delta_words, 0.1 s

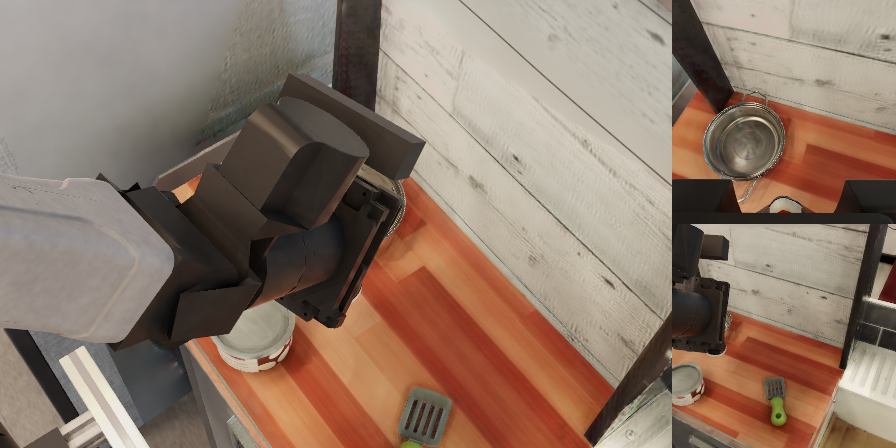R 0 609 356, 42 69 59, 80 1 -59, 22. Camera 674, 0 83 55, 100 0 0

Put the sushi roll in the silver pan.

R right 9 up 10 away 62 tipaway 2 tipright 2 close 22
